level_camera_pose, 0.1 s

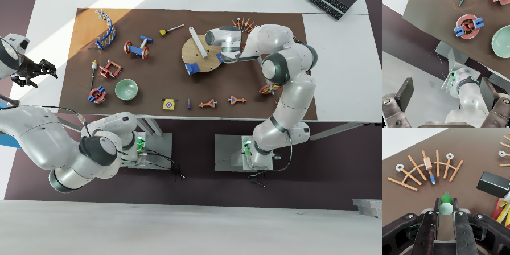R 307 1076 896, 61 58 55, 68 -1 -74, 18. L -627 776 408, 1 100 2, 88 -1 48, 88. Camera 1142, 0 97 25, 100 0 0
R577769474561558555568499426018 L343694352501600502588499548088

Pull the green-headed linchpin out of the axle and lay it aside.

R576772477561555557568500427000
